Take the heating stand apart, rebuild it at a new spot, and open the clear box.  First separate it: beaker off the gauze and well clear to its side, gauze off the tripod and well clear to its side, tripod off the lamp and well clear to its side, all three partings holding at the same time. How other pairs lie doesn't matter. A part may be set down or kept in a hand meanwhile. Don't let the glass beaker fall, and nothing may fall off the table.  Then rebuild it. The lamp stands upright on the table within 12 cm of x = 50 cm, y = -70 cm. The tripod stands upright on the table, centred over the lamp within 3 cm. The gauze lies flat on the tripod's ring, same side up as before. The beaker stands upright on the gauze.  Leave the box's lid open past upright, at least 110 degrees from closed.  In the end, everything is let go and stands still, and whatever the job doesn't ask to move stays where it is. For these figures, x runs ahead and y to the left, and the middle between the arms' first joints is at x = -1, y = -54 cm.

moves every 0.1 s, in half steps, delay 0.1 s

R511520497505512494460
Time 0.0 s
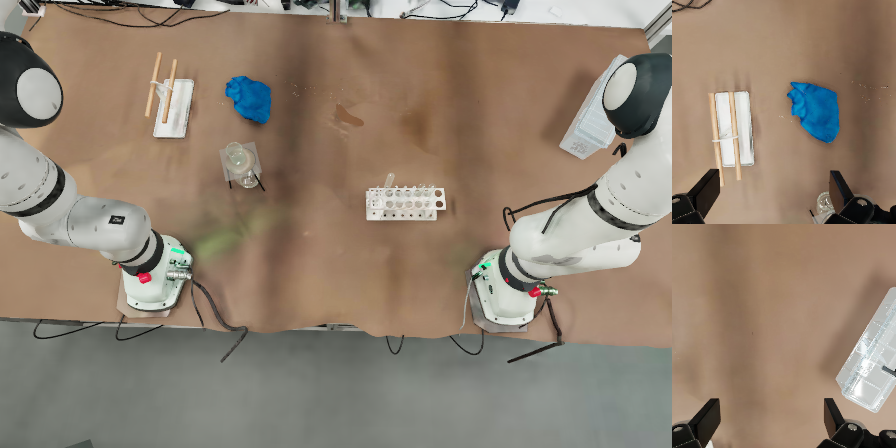C572 R658659451501600499600499491087e636608336 L402659455502600503600498492088e376603337

R522540493509522487460
R527558487514528482460
R526558484514530482460
R530558486515530480460
R531560487515530480460
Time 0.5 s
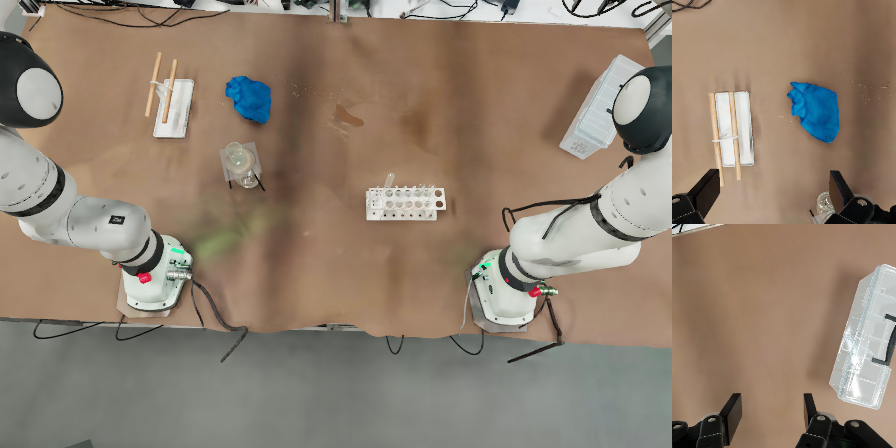C572 R664670449514599506594489467052e635604327 L402659455502600503600498492088e376603337

R529560488516530481460
R530558486516532481462
R531556487515532480471
R529556488515530480481
R531556489515530480490
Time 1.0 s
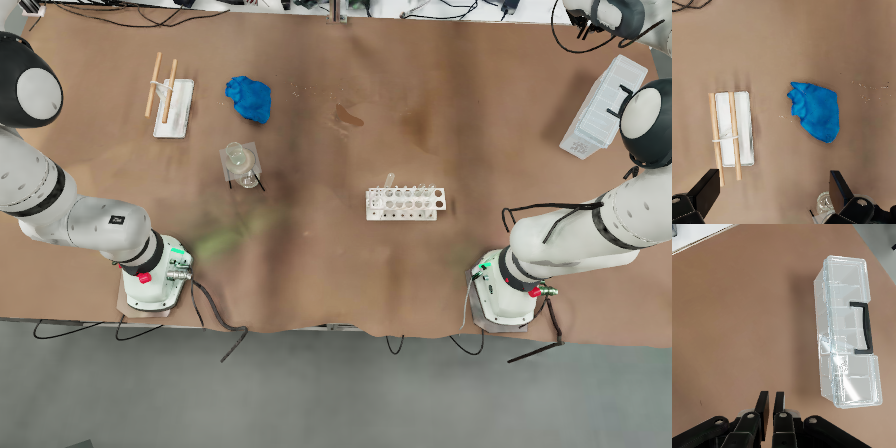C572 R672686446533593512577480439005e634602321 L402659455502600503600498492088e376603337

R530556486515530480500
R529554488515530480500
R530556490515530480500
R531556491515532480500
R531556491515532480500
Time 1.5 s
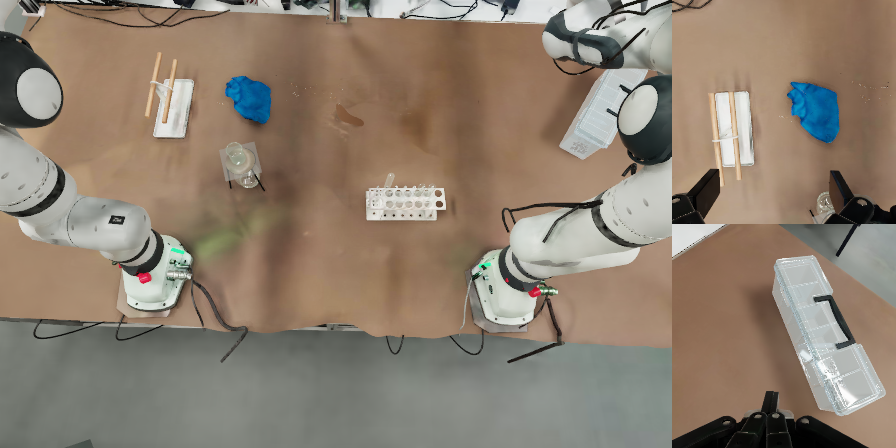C572 R680701443552585511552478417000e634603324 L402659455502600503600498492088e376603337

R530556490515530480500
R530556490515530480500
R528558490514530482500
R528558490514530482500
R527560491514530482500
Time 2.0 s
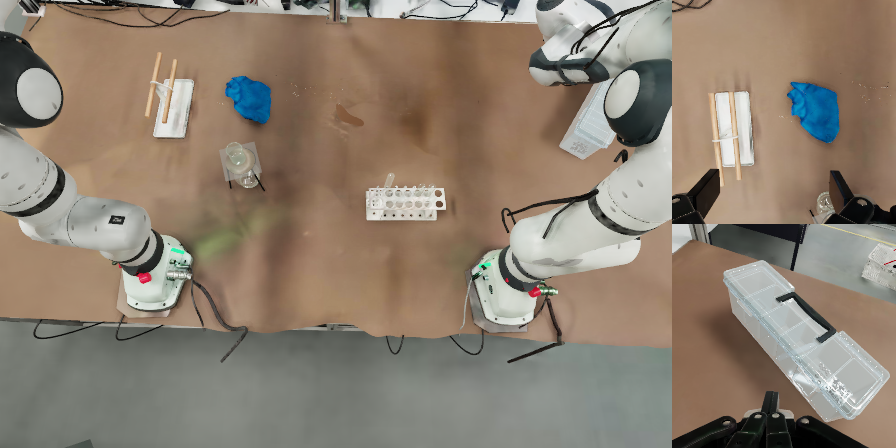C572 R688717439568574503522483404000e634607334 L402659455502600503600498492088e376603337

R526560493512528481500
R521562495511526483500
R518560496513524484500
R512536499507514490500
R510528498504510493500
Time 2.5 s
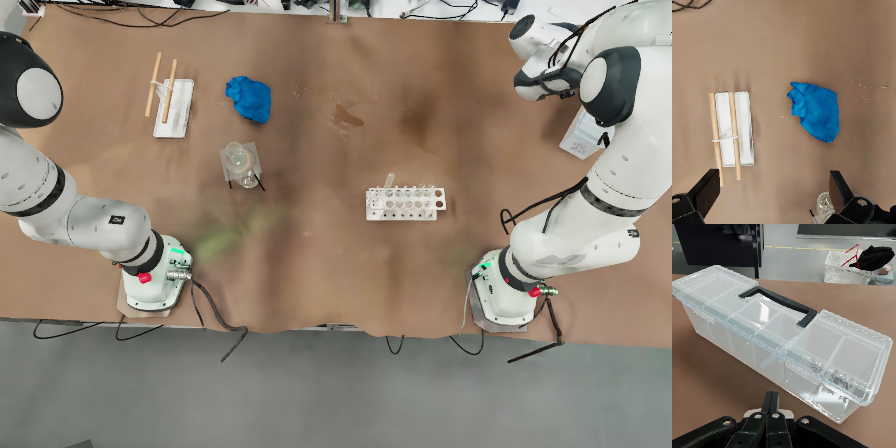C572 R693733437577564493497492400000e633615348 L402659455502600503600498492088e376603337

R508526497505512494500
R506536496505512494500
R504530500504510493500
R506516501503508495500
R504514500502506496500
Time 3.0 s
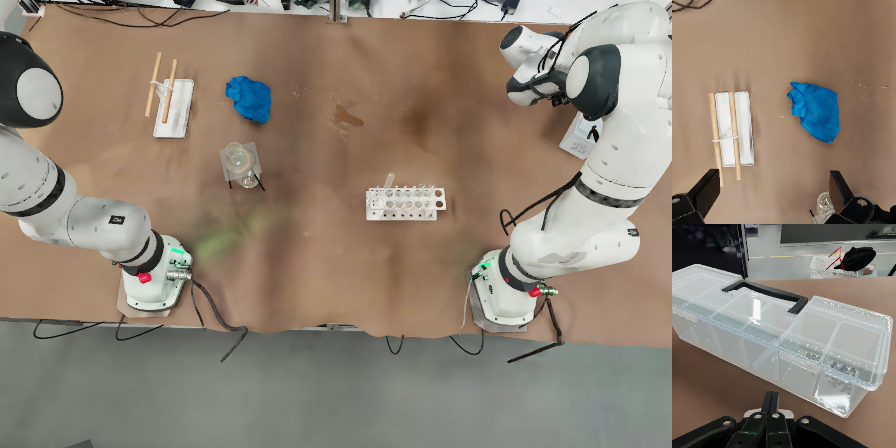C572 R695740436579560488487497401000e632620355 L402659455502600503600498492088e376603337

R503516499504504497500
R503514499502504496500
R503512499502504496500
R504512500502504496500
R503512499
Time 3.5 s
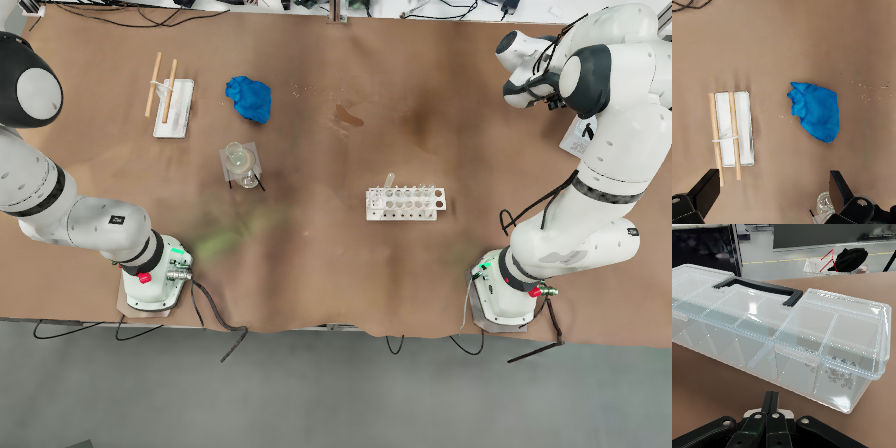C572 R696744435580558485483499401000e632623358 L402659455502600503600498492088e376603337

R502504501
hold
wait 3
R516510490 L506506485500504500500
R532520481500502500500 L512514468500510500500
R542528474 L519520454502512501500
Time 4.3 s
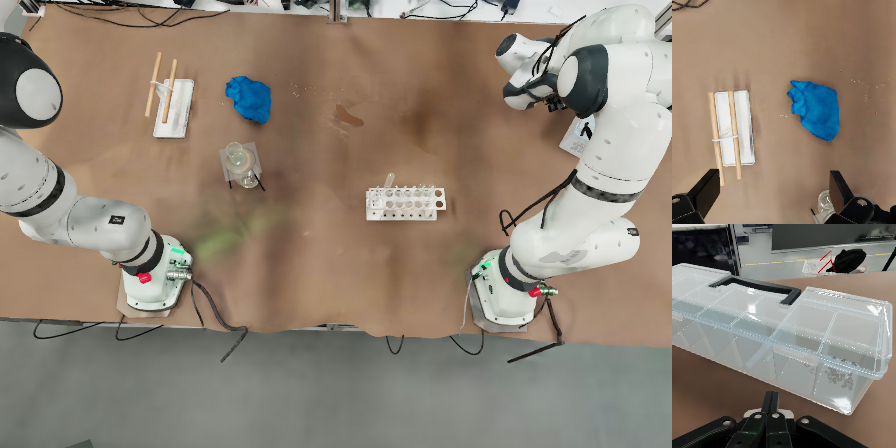C572 R698746434581557485482499402000e632624359 L403660454502600503599499489088e376602335

R540528478 L519520449503514499500
R532516481 L519522449501514498500
R528506481 L519522449501514498500
R516486490 L518522451502514501500
R505474496 L519522449502514501500
